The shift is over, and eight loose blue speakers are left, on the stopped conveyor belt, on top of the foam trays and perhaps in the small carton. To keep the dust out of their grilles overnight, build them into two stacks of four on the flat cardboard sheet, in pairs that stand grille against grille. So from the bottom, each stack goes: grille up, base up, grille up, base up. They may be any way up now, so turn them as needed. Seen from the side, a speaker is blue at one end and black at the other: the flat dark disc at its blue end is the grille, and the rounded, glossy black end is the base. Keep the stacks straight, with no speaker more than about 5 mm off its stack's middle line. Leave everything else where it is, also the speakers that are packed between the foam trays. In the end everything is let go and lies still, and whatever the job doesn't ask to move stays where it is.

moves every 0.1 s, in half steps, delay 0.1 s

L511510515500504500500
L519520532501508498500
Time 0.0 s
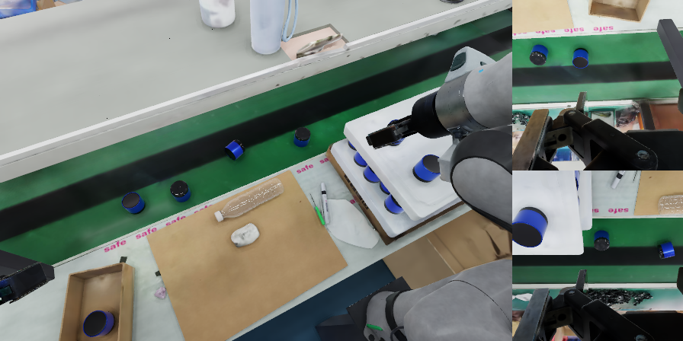C560 R574616339481589541410501456088e624572199 L409612266480587545409500459088e485571135

L534534553499512497500
L544544572499516497500
L546544577500518496500
L547546580500518496500
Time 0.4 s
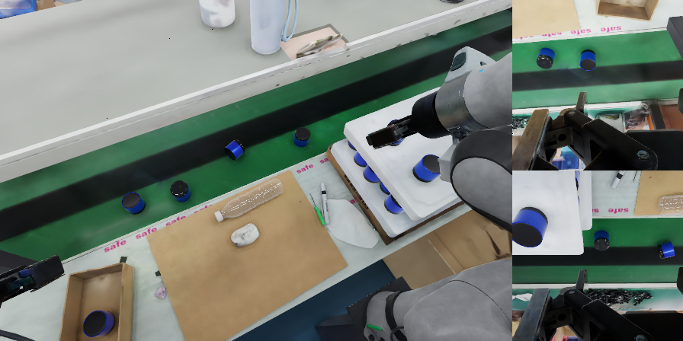C560 R574616339481589541410501456088e624572199 L413616271482587545407500464088e482568137

L546546582502518496500
L550546583502518496500
L539536564502514496500
L539536564502516496500
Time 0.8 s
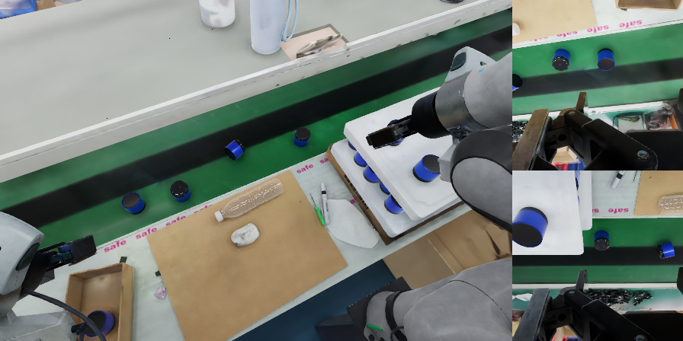C560 R574616339481589541410501456088e624572199 L420624282487588546404501472088e475561142

L539536568502516496500
L544538577502520496500
L537530563502516496500
L537532567499516497500
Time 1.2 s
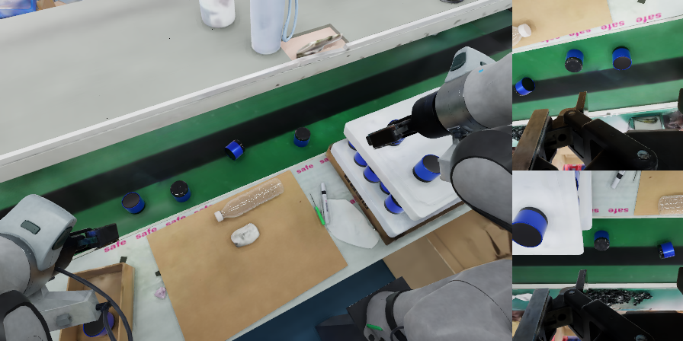C560 R574616339481589541410501456088e624572199 L425630290492588547402502478088e469556149

L537532574499518497500
L541534584502520496500
L533526572502516496500
L532530574500516496500
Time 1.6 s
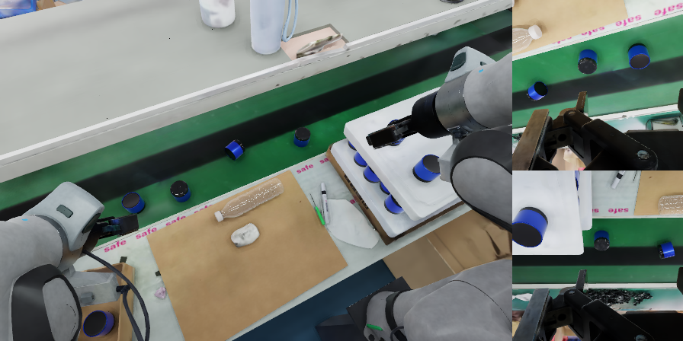C560 R574616339481589541410501456088e624572199 L431636298496588547401503486088e464551158

L532532578500518496500
L536536584502520496500
L529528571502516496500
L530534573502516496500
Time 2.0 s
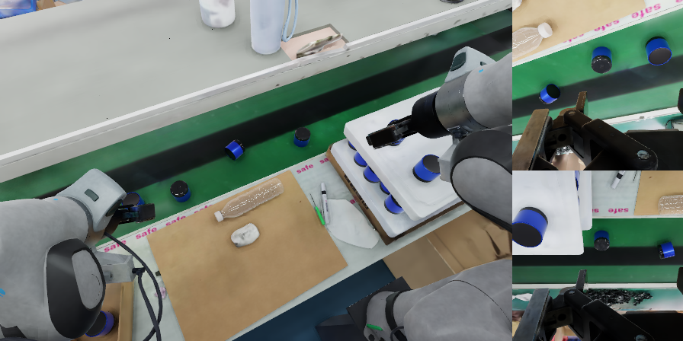C560 R574616339481589541410501456088e624572199 L436642307501589546400505494088e460548169

L531536576503516497500
L537540583503518497500
L528532568503514499500
L529536571503514499500
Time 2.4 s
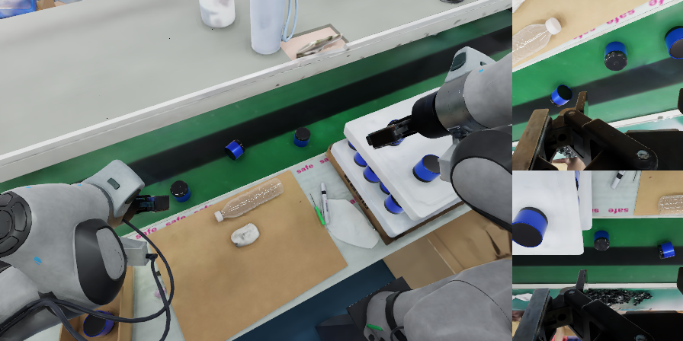C560 R574616339481589541410501456088e624572199 L441648316506589546400506501088e456546181

L532538574505516498500
L539544579507518499500
L529536566504514500500
L531540567506514502500
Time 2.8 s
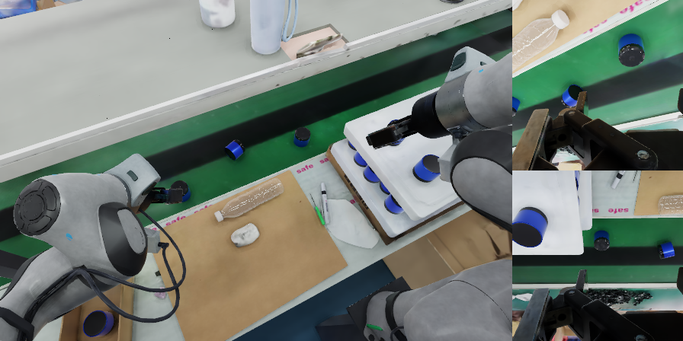C560 R574616339481589541410501456088e624572199 L447655324511588546401508509088e455545193

L534544570508514501500
L538548574510518502500
L529540562507514503500
L530544562509514504500
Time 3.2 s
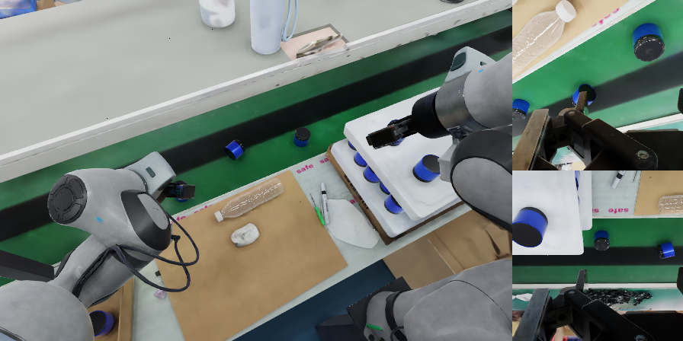C560 R574616339481589541410501456088e624572199 L453662331515587548402508516088e457547205

L533546566512514503500
L540552571514516504500
L534542559509512504500
L534544564511514505500
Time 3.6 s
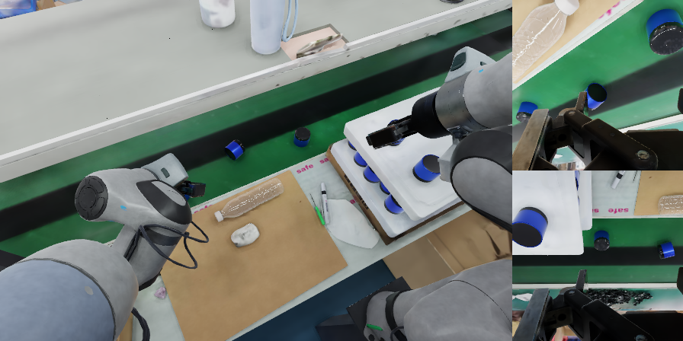C560 R574616339481589541410501456088e624572199 L458669338518585550403507524088e461550216

L536546569512514503500
L538550574516518502500
L529540562512514503500
L525542569513514501500
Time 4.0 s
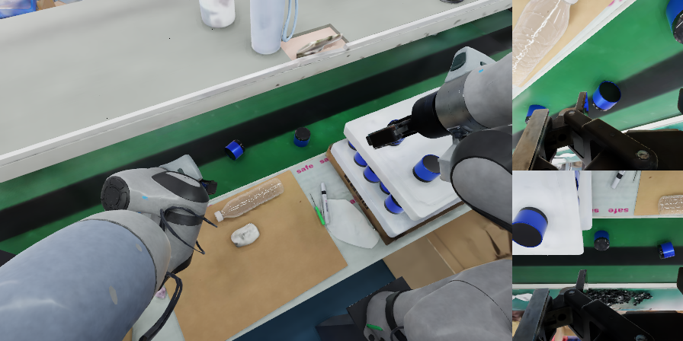C560 R574616339481589541410501456088e624572199 L465677345522582552405505532088e464554226

L526542574513516501500
L533544583516520498500
L525536569513516499500
L525536575512518496500
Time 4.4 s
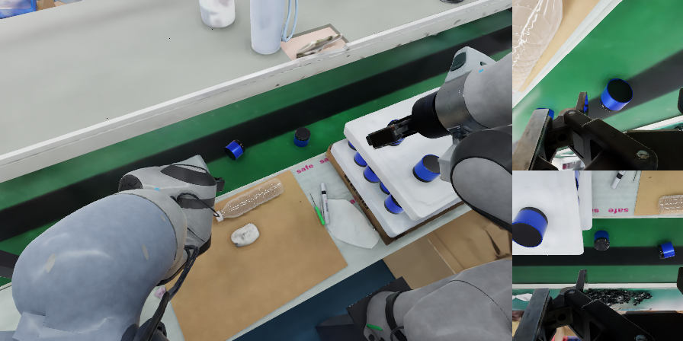C560 R574616339481589541410501456088e624572199 L470684353526580554408503540088e466560235

L526532582512522496500
L531532593515526495500
L521524580512518496500
L521526585512520496500
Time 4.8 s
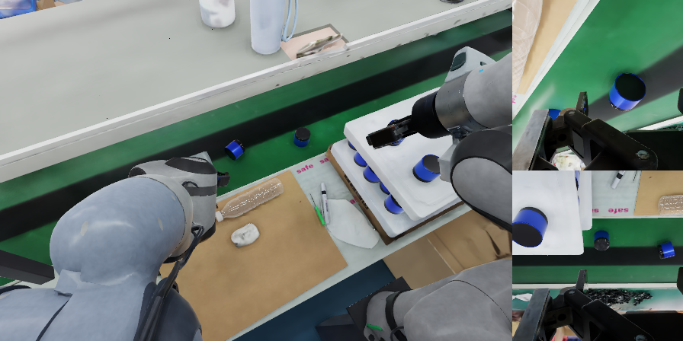C560 R574616339481589541410501456088e624572199 L474689362533577554413502550088e466567244

L523526590510522496500
L526524593510526496500
L518522581510522498500
L512524574508520497500
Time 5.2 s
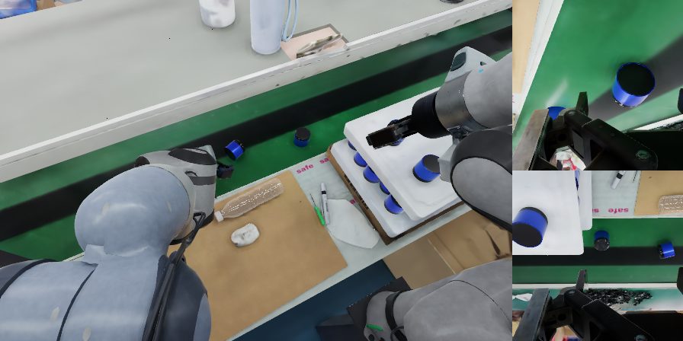C560 R574616339481589541410501456088e624572199 L478693372540574553419502559088e466574251

L511522563507518499500
L511520557507516499500
L509516551505514498500
L508512544505512498500
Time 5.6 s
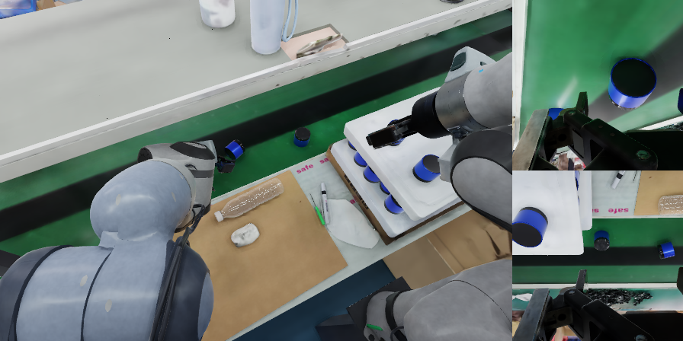C560 R574616339481589541410501456088e624572199 L480697380545573552424501564088e465581256

L505508539505510498500
L505506535505508498500
L505504530503508497500
L506504528503508499500
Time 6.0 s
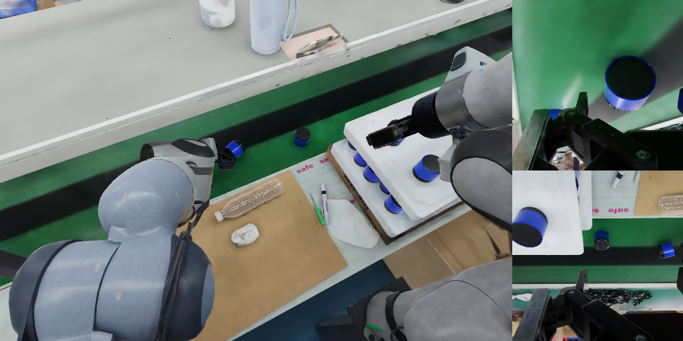C560 R574616339481589541410501456088e624572199 L481700384547572551426501567088e465586259

L504504528503508499500
L503502525503506499500
L500500520
L498498514
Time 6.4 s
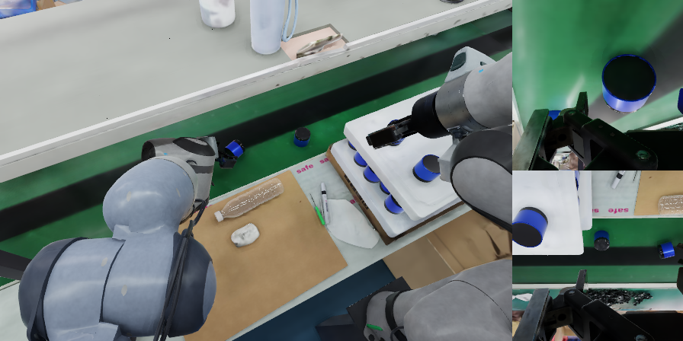C560 R574616339481589541410501456088e624572199 L482701386548572551428500569088e464588261

L500496511
L498494510
L499494508
L499494508
L499494508
L499494508
L499494508
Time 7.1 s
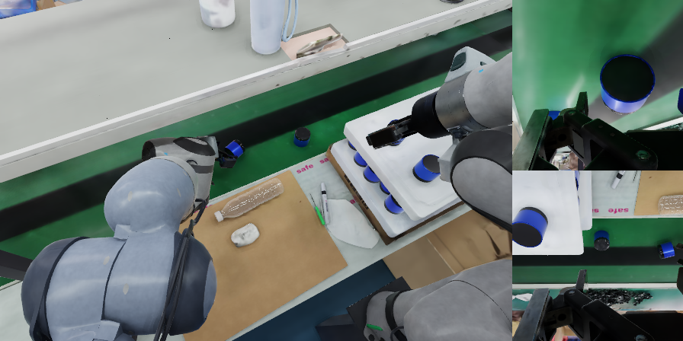C560 R574616339481589541410501456088e624572199 L482701387548572551428500569088e464589261

L499494508
L501498507
L503500503
L504502502
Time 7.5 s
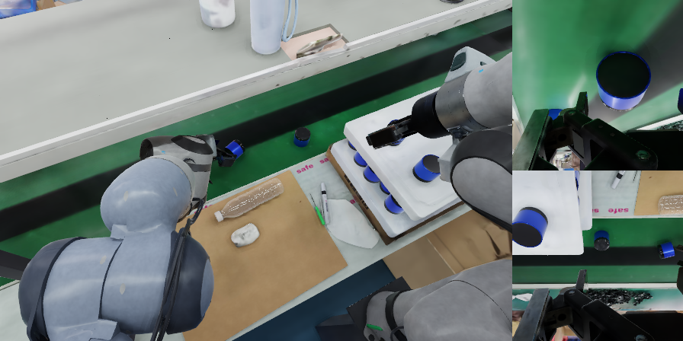C560 R574616339481589541410501456088e624572199 L481700388549571550429499570088e464589261

L504502502
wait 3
L507504503
L510506506
L510508506
L511512509
L511514511
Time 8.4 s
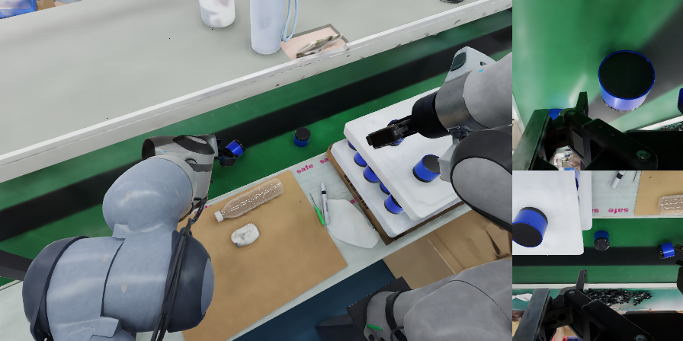C560 R574616339481589541410501456088e624572199 L483701388550571550429500570088e464590262

L509512510
L509514510
L511514511
L509512510
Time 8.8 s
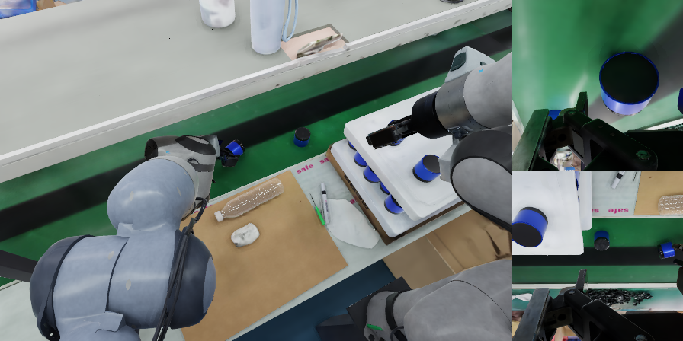C560 R574616339481589541410501456088e624572199 L484703389550571550429501571088e464592263

L510512513
L510514513
L508512512
L510514513
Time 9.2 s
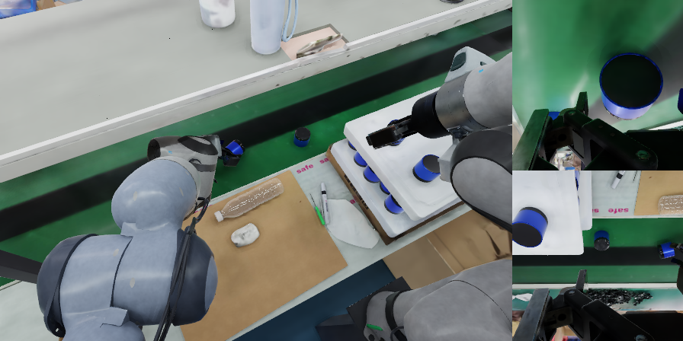C560 R574616339481589541410501456088e624572199 L486704391551570550429501571088e464594264

L510516513
L511514511
L511516511
L512516514
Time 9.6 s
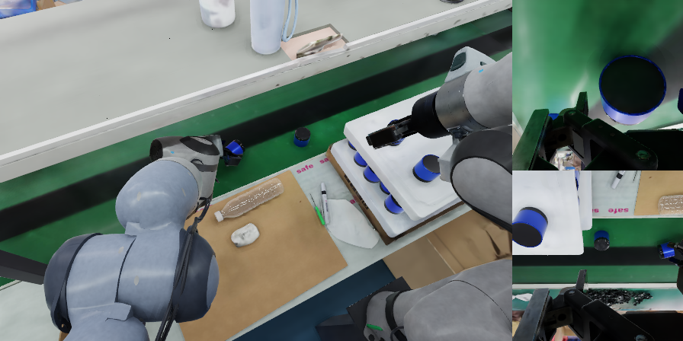C560 R574616339481589541410501456088e624572199 L487706392551570550429501571088e464597264

L510514513
L509510510
L506506507
L505504504
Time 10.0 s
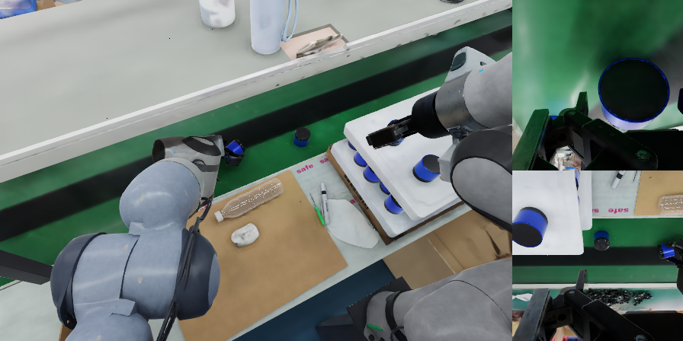C560 R574616339481589541410501456088e624572199 L487708393551570550429502571088e464599265

L505502504
L505502504
L506502502
L506504502
L504504502
L504504502
L504504502
L504504502
L504504502
L504504502
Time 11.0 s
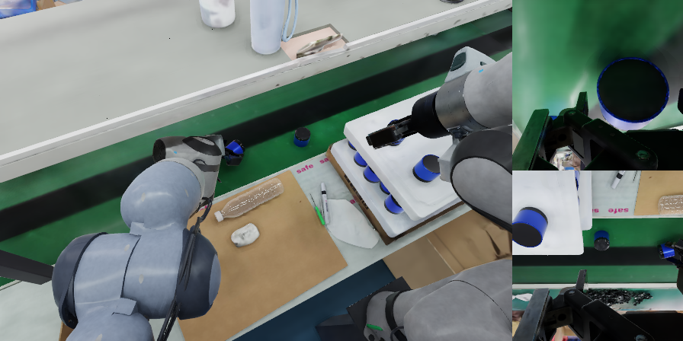C560 R574616339481589541410501456088e624572199 L488708393551570550429501571088e465599265

L504502502
hold
hold
L494500500
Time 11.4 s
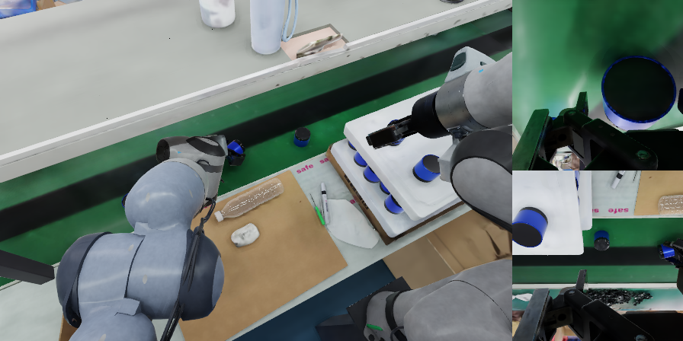C560 R574616339481589541410501456088e624572199 L489708393550571550429500570088e466599265

L494500500
L496500500
L496500500
L496500500
L496500500
L496500500
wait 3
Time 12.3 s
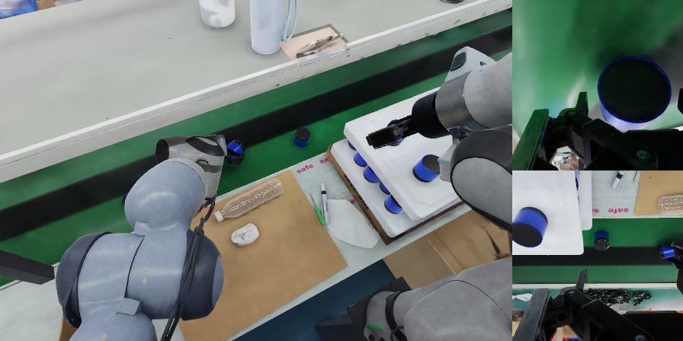C560 R574616339481589541410501456088e624572199 L488708394549571551428500570088e466599265

hold
L503500499500500500460
L501500498500500500460
L501500498500500500460
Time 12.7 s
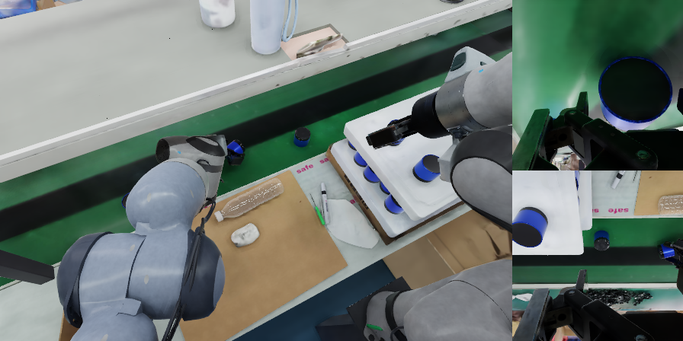C560 R574616339481589541410501456088e624572199 L488708394549571550429500570079e466599265

L498500499501500498460
L498502499500500500460
L498500499501500498460
L498500499501500498460
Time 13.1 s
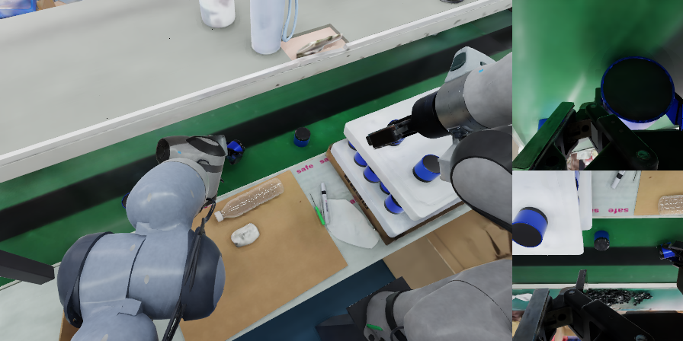C560 R574616339481589541410501456088e624572199 L488708394549571550429500570059e466599265

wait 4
R513508501496506500500 L494482489
R527514503492512499500 L491464479499498497490
R543524505487520499500 L491446455496494494490
R560532507484526498500 L492428432492490492490
R562532508483528495500 L494420415491486490490
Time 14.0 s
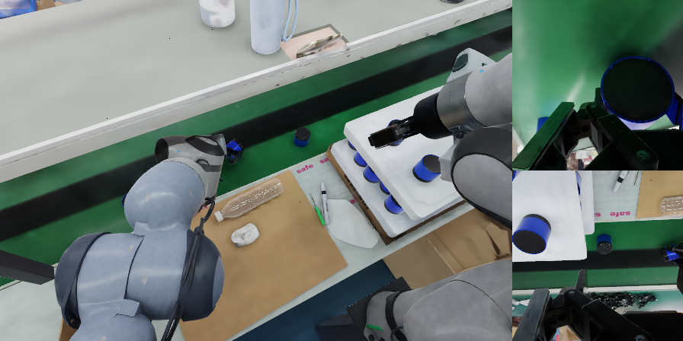C560 R576618339482590539408499461088e623571199 L487706393549571551428500569059e466597264

R566534508481528494500 L499418398489484489490
R569532507481530494500 L504422385488482488490
R572530508481530494500 L508428376486480488490
R560518507484524496500 L510442394487484490490
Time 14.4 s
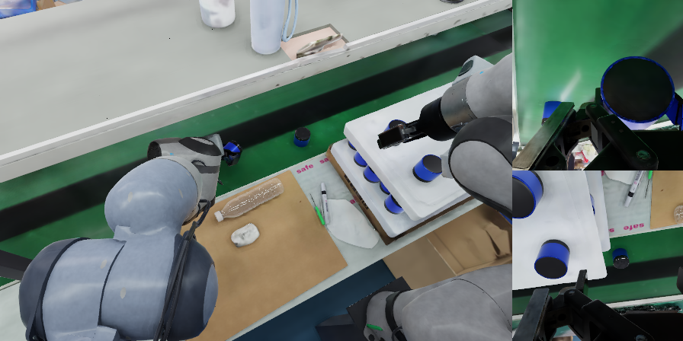C560 R585624339487593534404497473088e618568200 L486698384548571551423507563059e465586259

R560516507483524495500 L509446389485484489490
R562518506483526495500 L507446388483482489490
R569522505481528494500 L506446381483480489490
R559518505483524495500 L506450396487484490490
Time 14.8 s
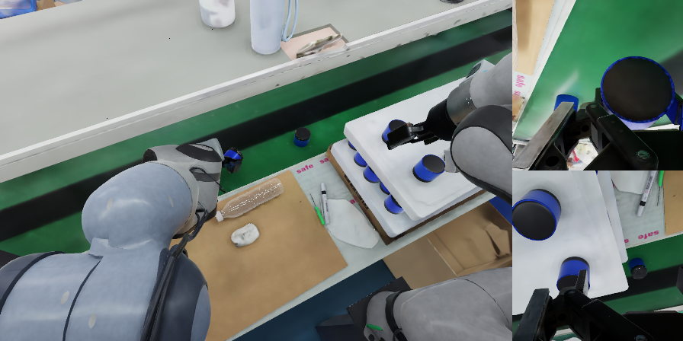C560 R592628340491596528401495484088e614565202 L487693373547573550418515556059e465575252

R560518506483524495500 L506448392484484491490
R563520505481526494500 L505446389480484490490
R570524503479528493500 L504444380478482491490
R559518503483524495500 L504450396483488495490
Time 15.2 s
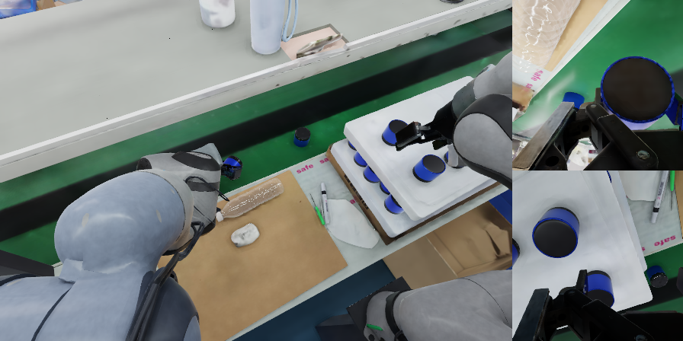C560 R599632340494598521400495496088e611561206 L487688362547574548415524547059e465567244

R564520503483524495500 L502450390480490496490
R566522502480526496500 L497450386476490496490
R574524500478528495500 L495448377470488494490
R560516501483522495500 L497454397478490495490
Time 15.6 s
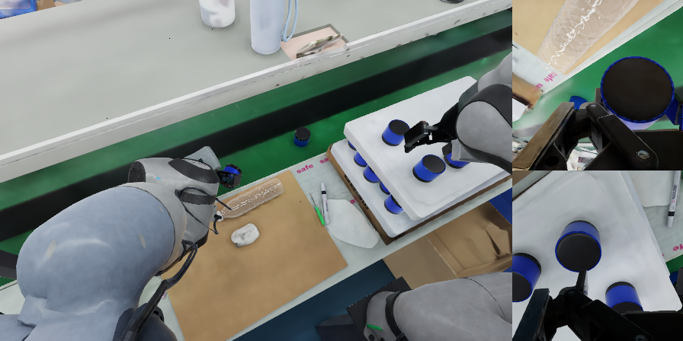C560 R607636339496599514400495507088e608558211 L487684351546578542413531538059e464560236

R562526502481524494500 L495456392476492494490
R567536500478526495500 L494460385472492495490
R568540498478528495500 L492462384468492493490
R555528499483520495500 L488464378466490493490
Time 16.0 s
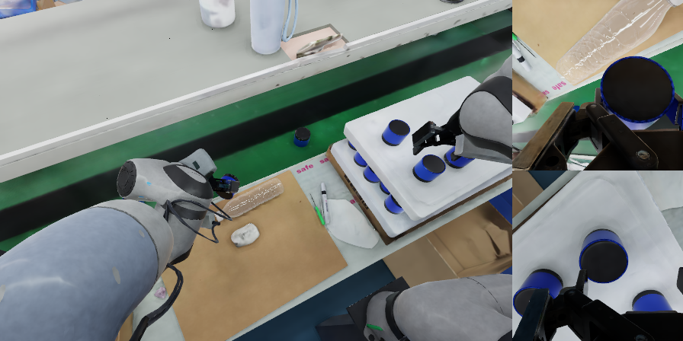C560 R615641339498600506402496519088e606554217 L486680340546582534412538528059e463555228

R538514503489512495500 L486468373464490494490
R523500503493506495500 L489472385467492495490
R516494502496504494500 L487482384466490494490
R513492499498504495500 L488492382463490495490
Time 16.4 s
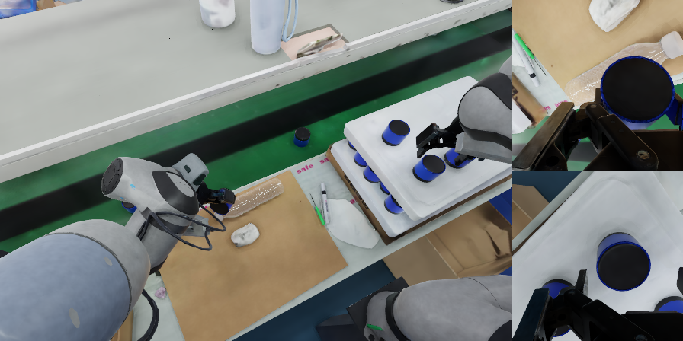C560 R619645339498600501403498524088e605552222 L483678326547586521412545515059e461551220

R513492499498504495500 L489496396469492496490
R513492499498504495500 L485504394467492497490
R513492499498504495500 L484512394465490496490
R513492499498502495500 L484512402468492498490
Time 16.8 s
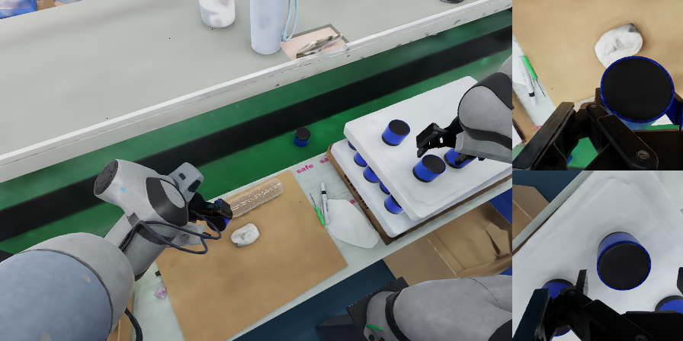C560 R619645339498600501403498525088e605551222 L481680314548587508412548502059e460550217

R513492499 L482518404467490497490
R513492499 L480526401464490498490
R512492498 L482524412468490500490
R512492498 L476534416463490500490
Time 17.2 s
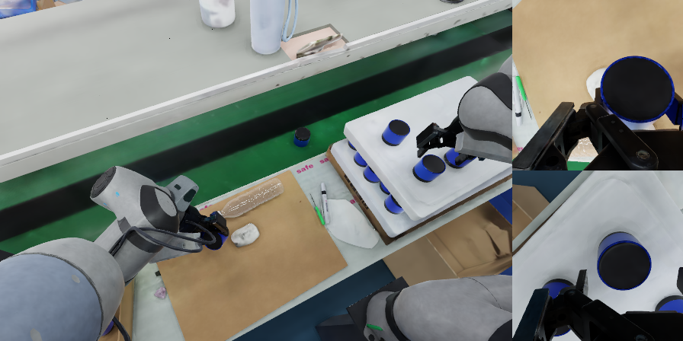C560 R619645339498600501403498525088e605551222 L479685303549587495413548489059e459550217

R509492499 L474544418459488500490
R510494498 L479538435467492501490
R508494497 L473542445464490503490
R508494497 L468544452459490505490
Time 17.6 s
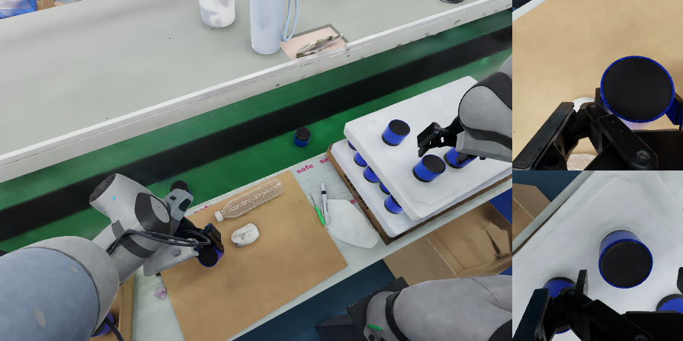C560 R619644339499600501403499525088e605551222 L475691293549585482414545475059e458551220

R508496497 L458536470451488508490
R508494497 L449530487450488510490
R508494497 L440514520449486513490
R508496497 L435502542451488514490
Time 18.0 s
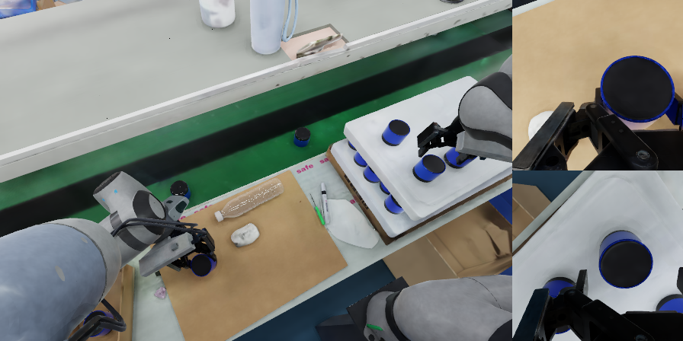C560 R619644339499600501403499525088e605551222 L469696288548581467415533460059e457556229

R508496497 L433492561454490516490
R508496497 L437486569459492515490
R508496497 L444486568466494514490
R507496499 L462492549475496509490
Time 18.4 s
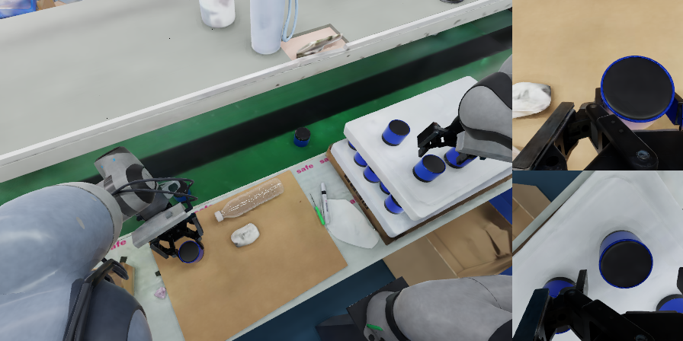C560 R620644339499600501403499525088e605551222 L460695296544576452416516448059e455564241

R507496499 L471502540482498508490
R504496500 L475510529484498506490
R504498500 L477510525485500505490
L480508522488500504490
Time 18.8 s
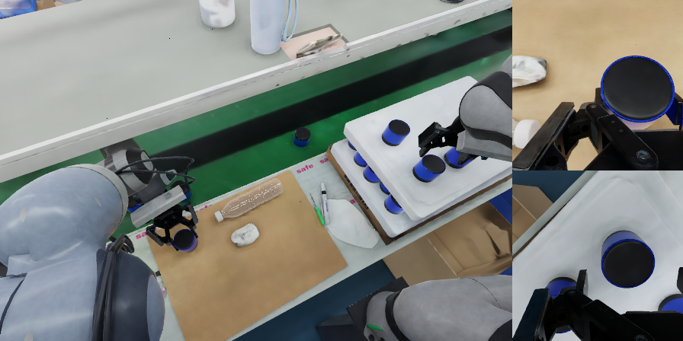C560 R620644339500600501403499525088e605551222 L455696303541574447417507445059e454571249

L482506518490500504490
L485502515490500502490
L486500512490500502490
L486498512491500501490
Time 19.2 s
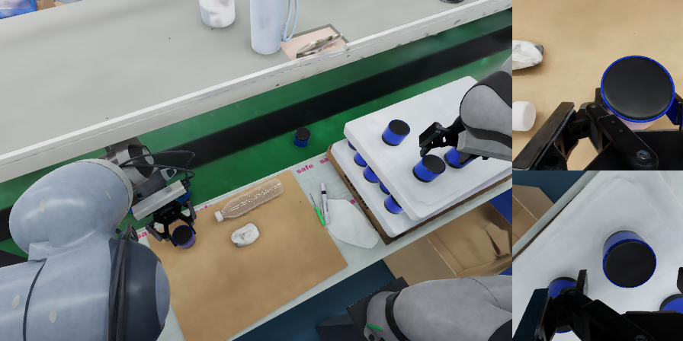C560 R620644339500600500403500526088e605551222 L453698306540572444417503444059e454576253

L486498512493500501490
L487498510493502501490
L491496505
L494494500
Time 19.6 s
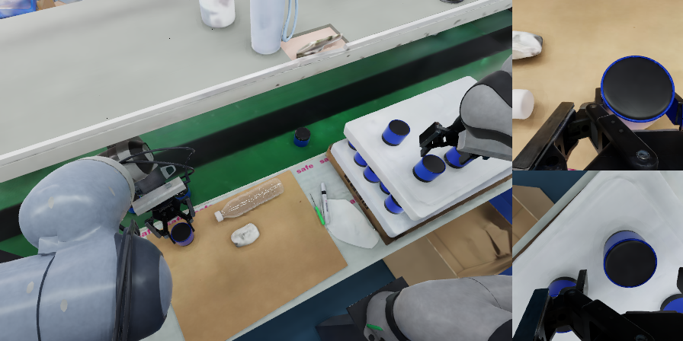C560 R621644339500600500403500526088e605551223 L452699308540572443417501444059e453579255

L497492497
L498490495
L498488495
L498488495
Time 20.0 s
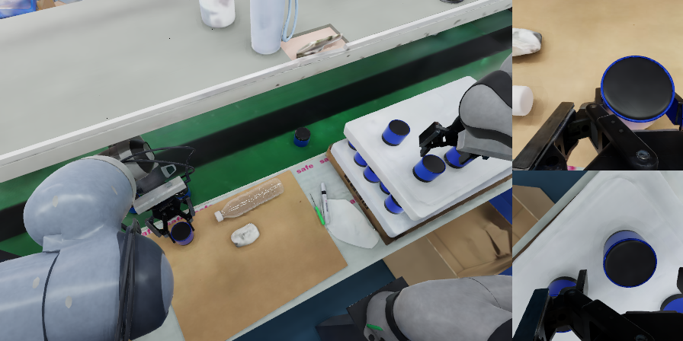C560 R621644339500600500403500526088e605551223 L452700308539571442417500444059e453581256

L497490497
L499492497
L500492496
L500492496
L500494496
L500494496
L500494496
L500494496
L500494496
L499494497
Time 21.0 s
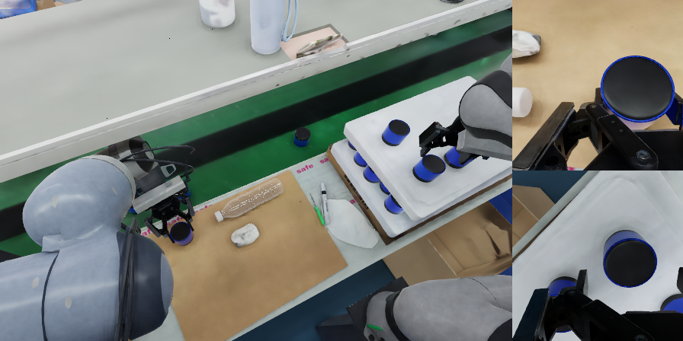C560 R621644339500600500403500526088e605551223 L451699308539571441417500444059e453581256

L501494498
L503496499
L503496499
L504496500
L504498500
L504498500
L502498501
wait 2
R496504498 L502500501
R494510498 L503502499
R494512498 L503504499
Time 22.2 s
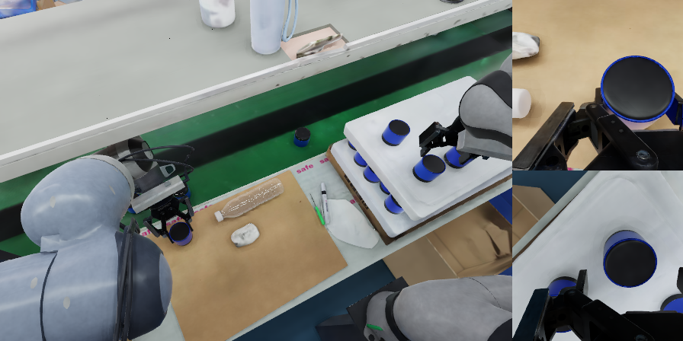C560 R621644339500600500403500526088e605551223 L451699308539570441417499444059e453581256

R494518498 L502506501
R494524498 L502508501
R494524498 L500510500
R496526500 L500512500
R497528503 L500514500
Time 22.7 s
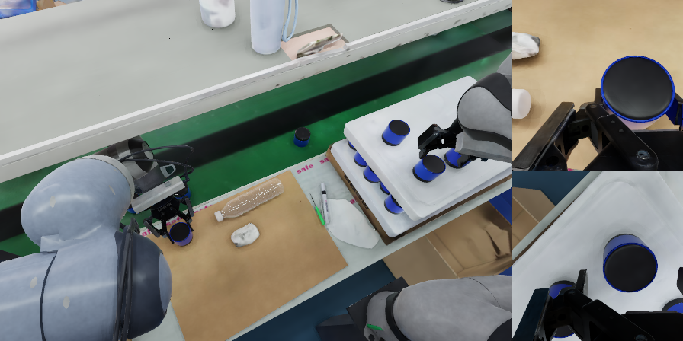C560 R620645338500600499403501526088e605551223 L451699308539570441417500444059e452581256

R497526503 L499512502
R498528504 L501514503
R498530504 L500514504
R498528504 L500514504
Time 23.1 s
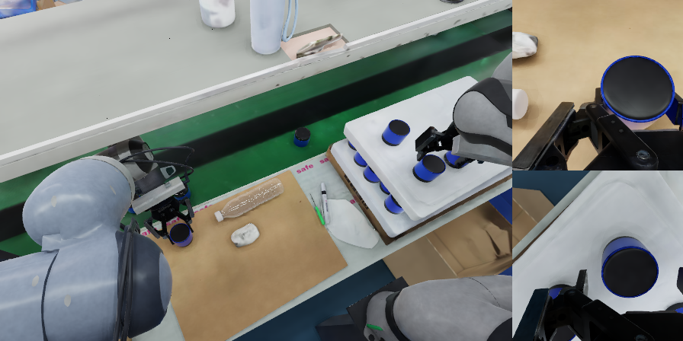C560 R620648338500600499403501525088e605551224 L451700307539570440417499444059e452581256

R501528503 L500514506
R501528503 L500516506
R501526503 L500516506
R501528503 L500516506
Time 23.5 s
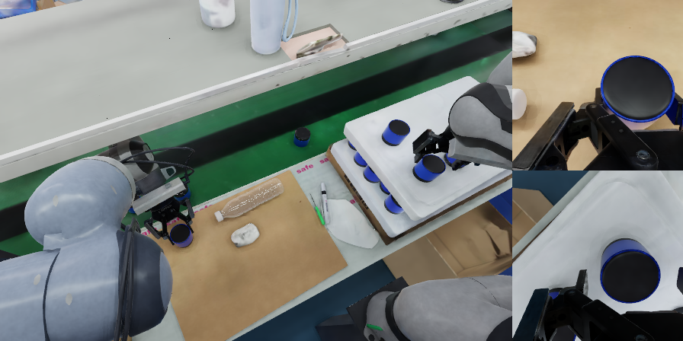C560 R619650338500600499403501525088e605551224 L451701307539570440417499444059e452582257

R503530503 L499518508
R503528503 L499516508
R503528503 L499516508
R503530503 L500518506
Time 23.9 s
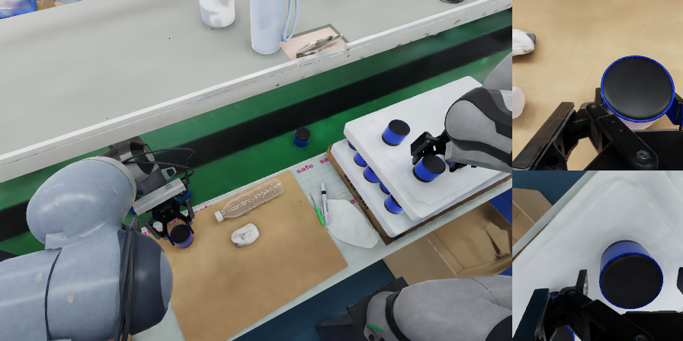C560 R619652338500600499403501525088e605550225 L451702307539569440417499444059e452582257

R504526502 L501516507
R504522502 L501520507
R504516502 L501524507
R504514502 L500522506
